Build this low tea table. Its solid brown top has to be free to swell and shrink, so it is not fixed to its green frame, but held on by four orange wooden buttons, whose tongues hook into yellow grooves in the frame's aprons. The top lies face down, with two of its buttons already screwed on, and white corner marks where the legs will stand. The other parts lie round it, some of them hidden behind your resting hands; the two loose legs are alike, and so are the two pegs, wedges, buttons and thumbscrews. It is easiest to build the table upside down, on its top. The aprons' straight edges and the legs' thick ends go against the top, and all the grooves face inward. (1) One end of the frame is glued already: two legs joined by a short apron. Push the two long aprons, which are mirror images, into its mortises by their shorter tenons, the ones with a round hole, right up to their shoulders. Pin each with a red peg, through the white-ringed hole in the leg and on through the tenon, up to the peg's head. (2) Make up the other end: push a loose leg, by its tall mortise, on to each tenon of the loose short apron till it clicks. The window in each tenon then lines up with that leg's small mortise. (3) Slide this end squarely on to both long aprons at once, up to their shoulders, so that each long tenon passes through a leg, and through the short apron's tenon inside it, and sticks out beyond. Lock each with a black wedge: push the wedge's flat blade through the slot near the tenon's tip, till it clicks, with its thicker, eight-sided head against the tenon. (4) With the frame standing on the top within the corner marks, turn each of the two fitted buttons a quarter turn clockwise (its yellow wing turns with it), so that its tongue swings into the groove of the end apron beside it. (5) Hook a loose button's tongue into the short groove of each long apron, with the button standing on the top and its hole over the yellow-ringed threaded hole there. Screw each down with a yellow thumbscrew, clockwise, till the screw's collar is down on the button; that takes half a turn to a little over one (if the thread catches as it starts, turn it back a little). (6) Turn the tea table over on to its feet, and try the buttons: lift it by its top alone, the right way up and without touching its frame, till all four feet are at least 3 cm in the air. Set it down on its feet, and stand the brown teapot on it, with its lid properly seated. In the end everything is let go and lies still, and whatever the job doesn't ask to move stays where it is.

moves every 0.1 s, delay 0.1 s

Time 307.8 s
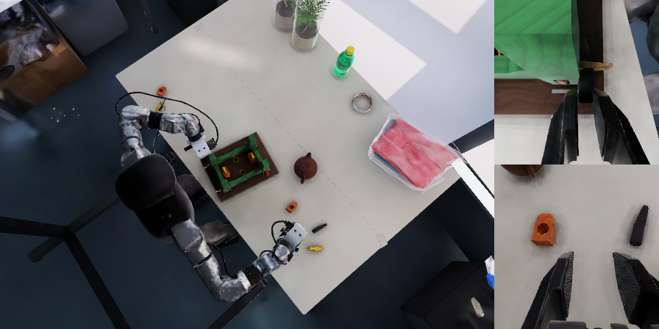C575 R543802273552563557572503431035e483755227 L459803336529580448412501452012e401758360

R530504482499522495500
R530508494500516496500
R522504498499509497500
R511502493498505498500
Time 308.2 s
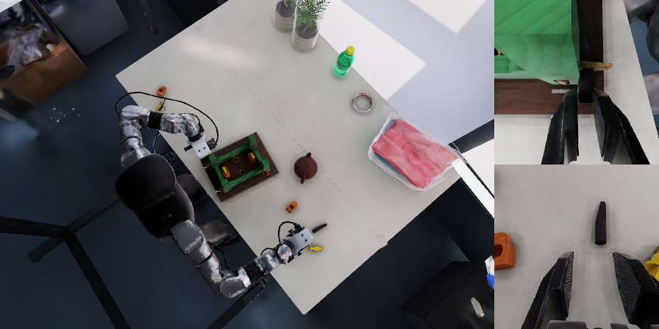C575 R551806270566561544554502416035e483761230 L459803336529580448412501452012e401758360

R507496493498503498500
R507493495500502497500
R507493496500502497500
R508491496500502496500
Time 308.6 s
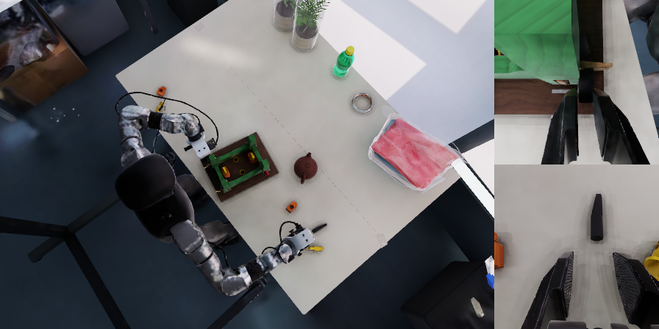C575 R551808269565563542553501415035e483762231 L459803336529580448412501452012e401758360

R507492497500502497500
R505494498
R503496499
R502497500
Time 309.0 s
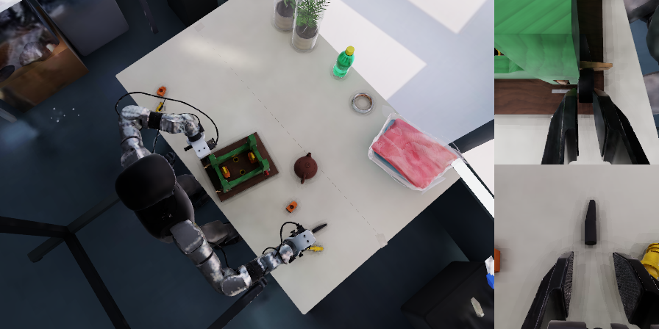C575 R553806268567562541552500414035e484762231 L459803336529580448412501452012e401758360

R501498501
hold
hold
hold
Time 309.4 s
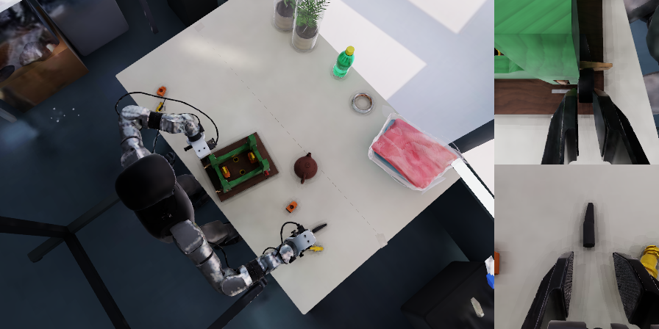C575 R553806268568561540551500414035e484762231 L459803336529580448412501452012e401758360

R504504504500500500496
R508508506
R506511504
R503513502
R503511502
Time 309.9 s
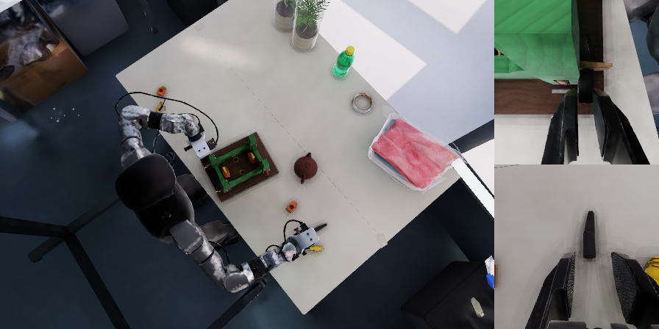C575 R556806270569560540551500414032e486763234 L459803336529580448412501452012e401758360

R504511504
R504511503
R503510503
R502510503
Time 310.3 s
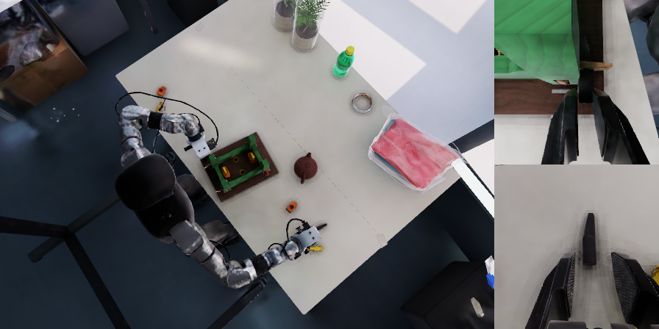C575 R558808271569560540551500414032e487764236 L459803336529580448412501452012e401758360

R502510503
R501507503
R499506502
R498505502
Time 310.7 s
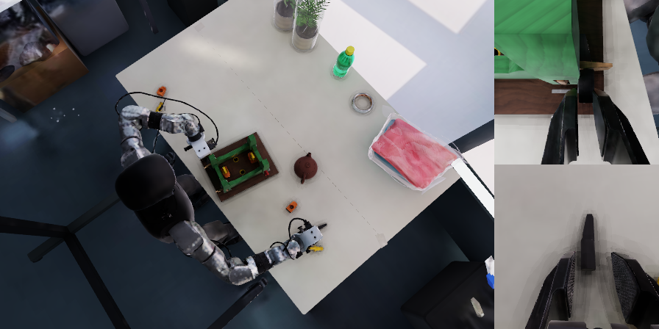C575 R560810272569561540550500414032e488765238 L459803336529580448412501452012e401758360

R498504502
R498503503
R497504503
R498503502
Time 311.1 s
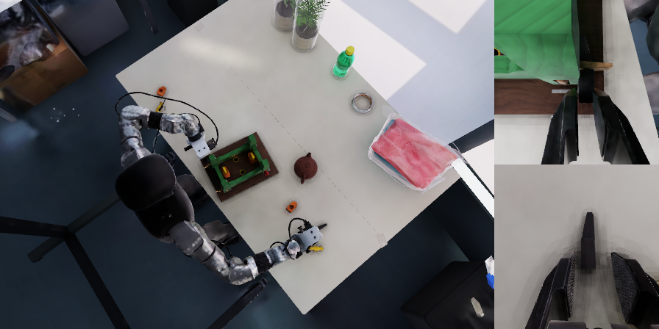C575 R560811272568561540551500414032e489765238 L459803336529580448412501452012e401758360

R499501501
hold
R500500501501499500468
R499500501500499500468
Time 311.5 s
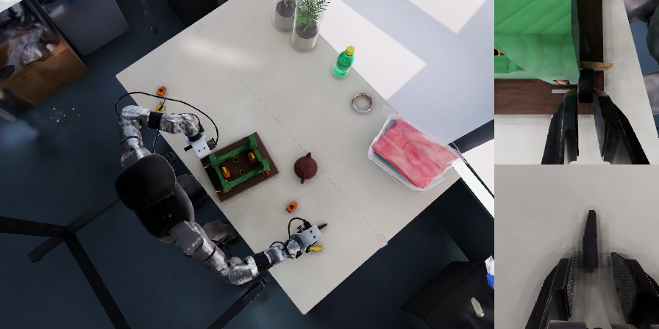C575 R559811272568561540551500414025e489765239 L459803336529580448412501452012e401758360

R500500500500500500483
R500500499500500500488
R500500499500500500488
R500500500500500500488
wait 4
R500487500
R499474500
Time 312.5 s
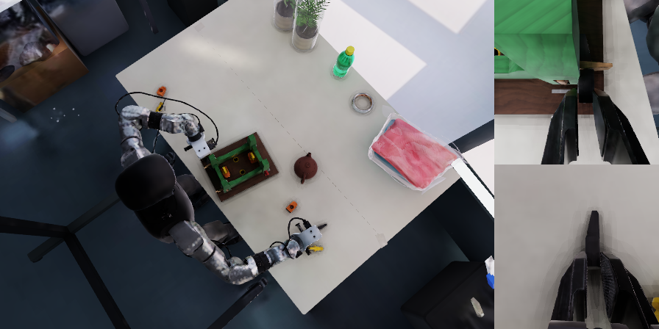C575 R559811272568561541552499414013e488764238 L459803336529580448412501452012e401758360

R484469505501487500490
R470471511502475500490
R453478517502468500490
R444481522503466500490
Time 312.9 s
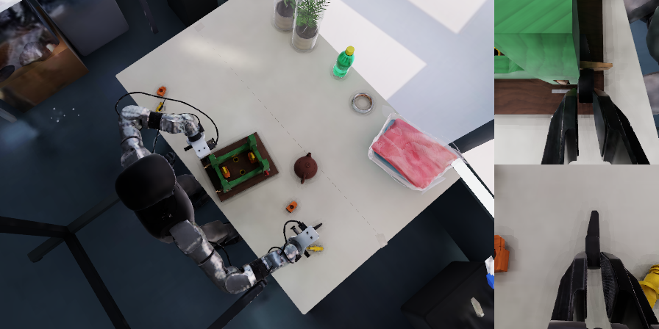C575 R552803271559563550566498425013e486758231 L459803335529580448412501452012e401758360

R438485524504466499490
R439485524504467498490
R439486522504468498490
R439487520503468497490
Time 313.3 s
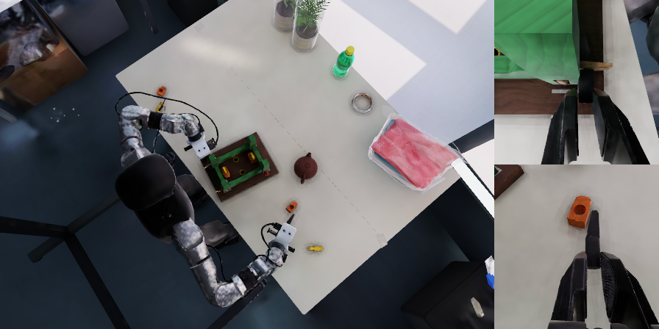C575 R529801277533563570590502456013e479751223 L459803335529580448412501452012e401758360

R439489519503468498490
R438490518502468498490
R438492517502468498490
R436493516502468498490e493496496
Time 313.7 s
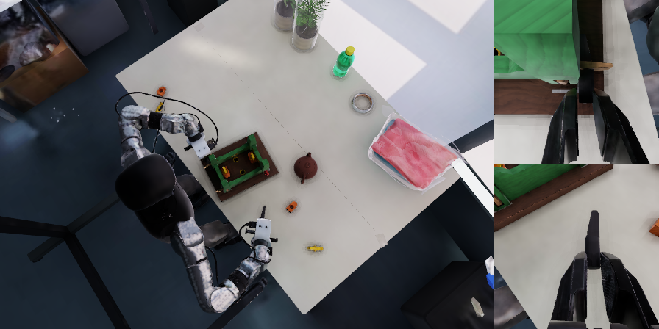C575 R507798282504562578600502493013e475746220 L459803335529580448412501452012e401758360

R440495516502468499490e498500499
R443498516501469499490
R453505516500472500490
R461510517499474501490
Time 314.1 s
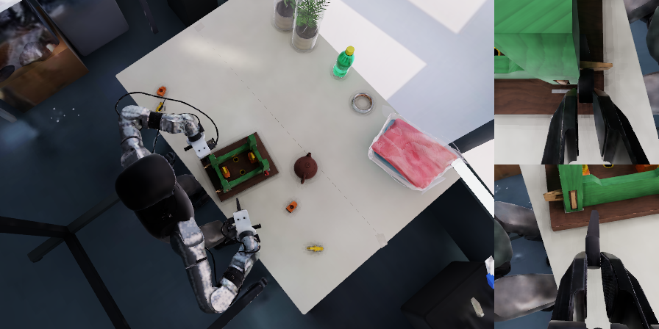C575 R488796289476560576595498531013e476746221 L459803335529580448412501452012e401758360

R475516517498485503490
R483522515497494504490
R489518507497499504490
R494511500497500503490
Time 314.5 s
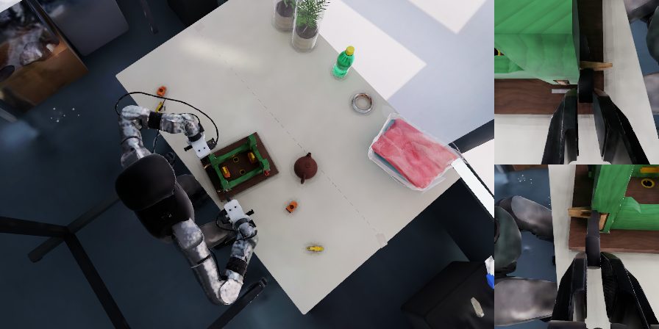C575 R481800296463560571588497548013e480753224 L459803336529580448412501452012e401758360

R493503499499500503490
R495501500
R496500501
R496500501
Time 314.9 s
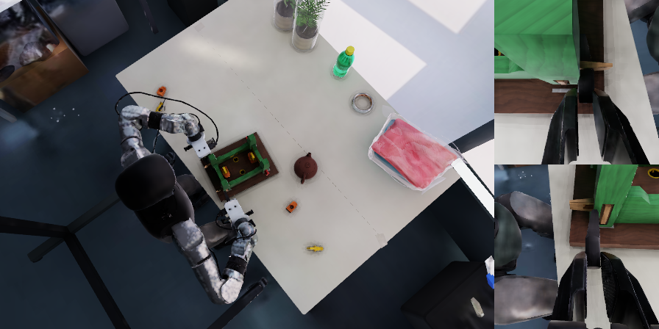C575 R480802296463562569588499548013e481754225 L459803336529580448412501452012e400758360

R496500501
R497499501
R497499501
R497499501
R494499501502500503490
R491498501503501504490
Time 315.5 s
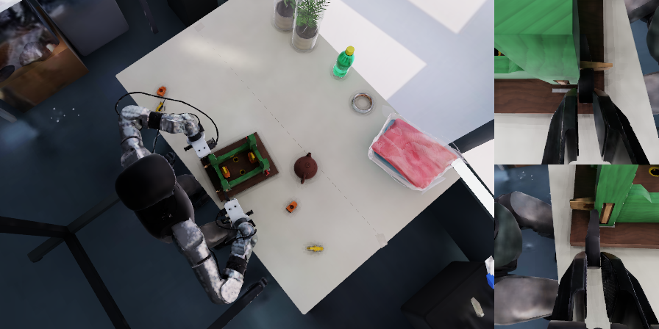C575 R480802296463562569588499548013e480754225 L459803336529580448412500452012e400758360

R491498501503501504490
R493497502502499503490
hold
hold
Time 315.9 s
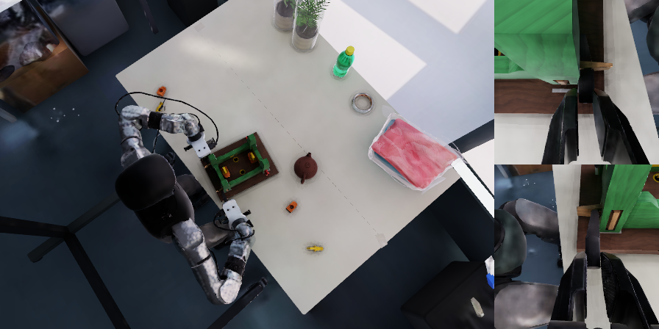C575 R478801296461559571588501548013e480755225 L459803336529580448412500452012e400758360

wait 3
R501501499
R502501498
R502501498
hold
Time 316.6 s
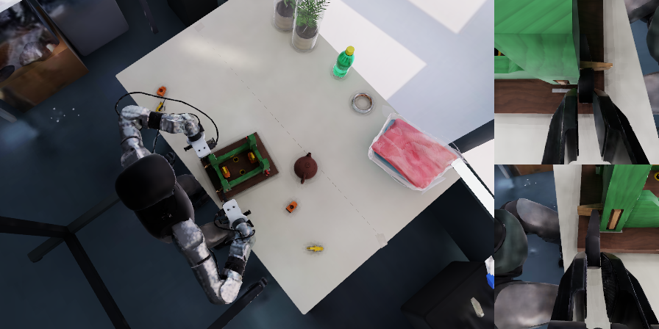C575 R478802296461559571588502548013e480755225 L459803336529580448412500452012e400758360

hold
hold
hold
hold
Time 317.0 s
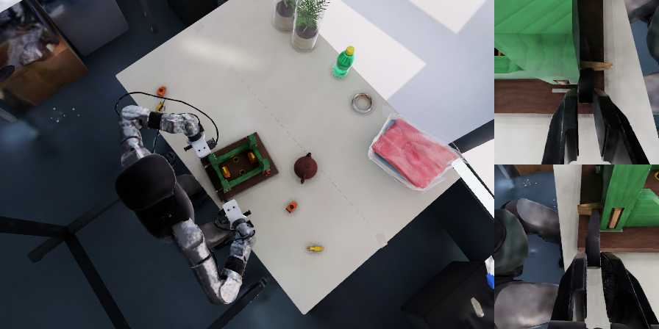C575 R478802296460559571588502548013e480755225 L459803336529580448412500452012e400758360

R501501502
R501502504
R500502503
R499502500
R499502500
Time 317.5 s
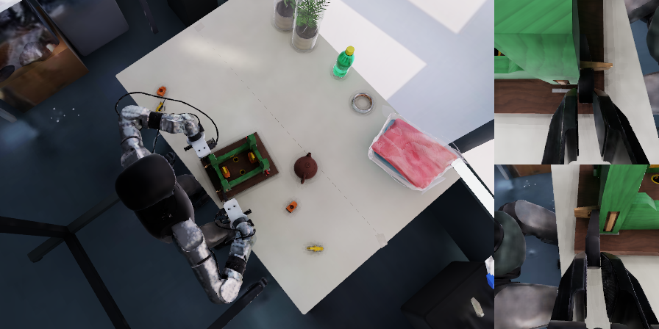C575 R478802297461558571588501547013e480756225 L459803336529580448412500452012e400758360

R499503501
R498503502
R498504502
R498504501
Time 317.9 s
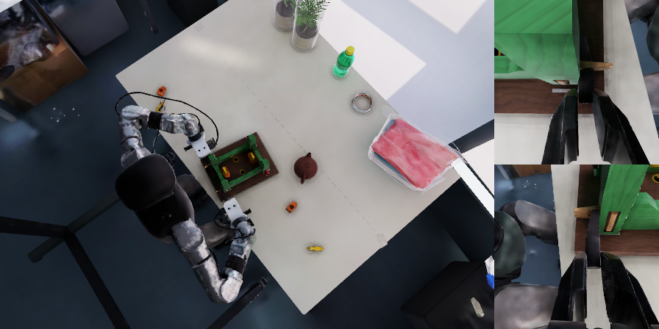C575 R478802297460558571588502547013e480756225 L459803336529580448412500452012e400758360

R498504501
R498502502
R497500504
R496499506
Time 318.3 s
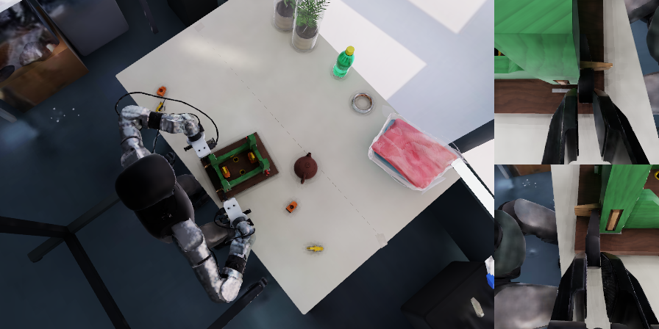C575 R478803297461559571588502547013e480757226 L459803336529580448412500452012e400758360

R495499507
R495499505
R496499503
R497499502
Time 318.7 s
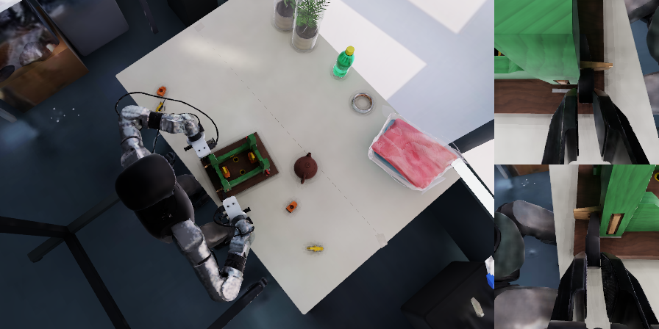C575 R477803299461559571588502547013e481758226 L459803336529580448413501452012e400758360

R497499502
R497499502
R498499501
R499499501
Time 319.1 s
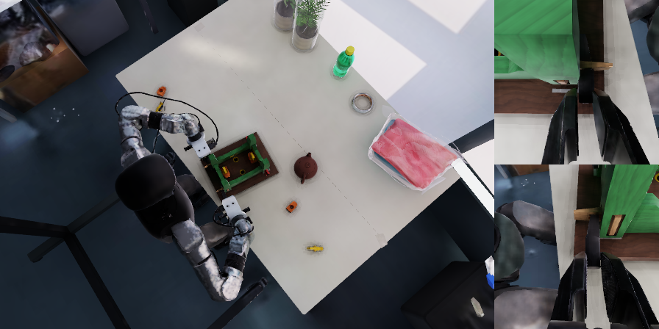C575 R477803299461559571588502547013e481758226 L459803336529580448413500452012e400758360

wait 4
R497499503
R495499507
R494499509
R494499509
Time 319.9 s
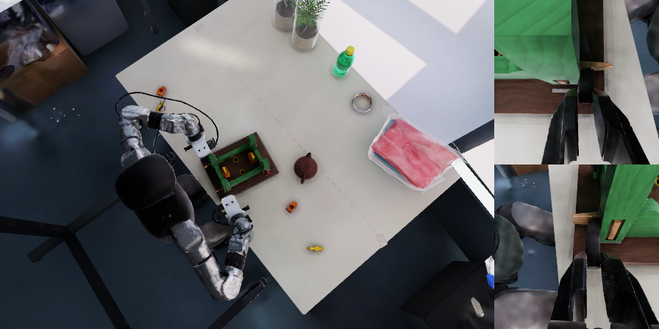C575 R477803301461559571588501547013e481759227 L459803336529580448413501452012e400758360

R493499508 L500501499
R493499509 L501500498
R494499507 L501500497
R495499505 L501500496
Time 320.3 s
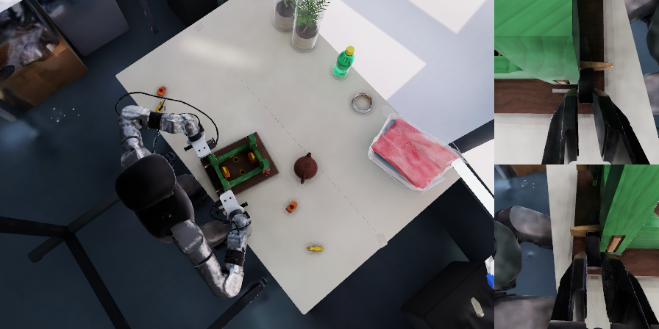C575 R475802304462559571588501547013e482761229 L459803336529580448413500451012e401758360

R495499504 L502500495
R495499505 L502500495
R495498504 L502501495
R495497504 L502501495
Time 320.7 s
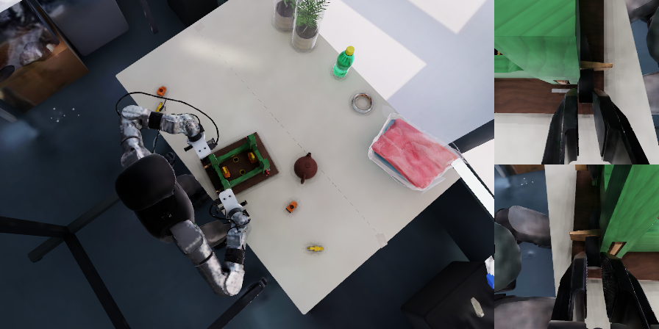C575 R475803305462561570588502547013e482761230 L459803336529581448413500451012e401758361

R496497501503499501490 L501500497
R497497498503499502490 L500500500
R495497500502499502490 L499500501
R495497503501500501490 L499500503499502499490
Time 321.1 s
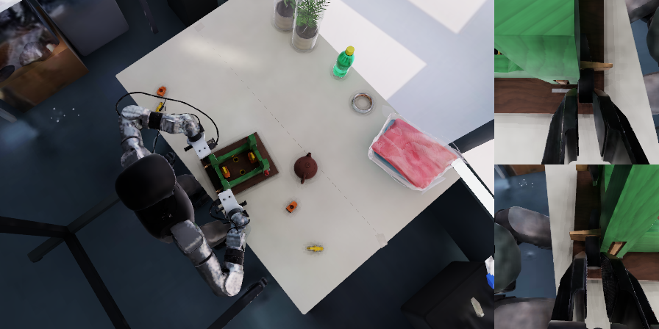C575 R474803304462560571589501547013e482761229 L459804336529580448413500451012e401758361

R496497503 L499500503
R496497503 L499500503
R497498502
R497498502
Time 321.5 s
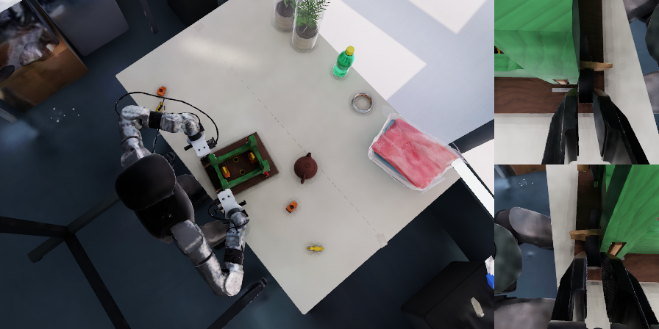C575 R474803305462560570589501546013e482762229 L459804336529579447412500453012e400758360

R497498502
R497498502
R498498502
R498498501
